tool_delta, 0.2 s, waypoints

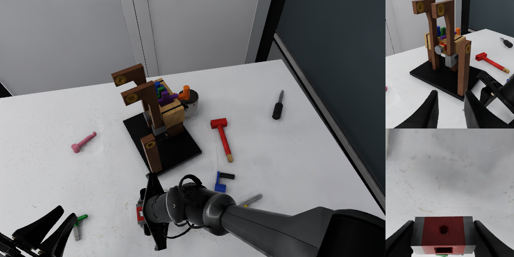R -119 594 167, -53 84 13, 18 26 -95, 48. L -227 425 111, 39 19 90, 92 1 -40, 24. Camera 646, 0 81 58, 100 0 0

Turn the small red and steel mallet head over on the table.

R507511490494500525456 L500500500500500500499
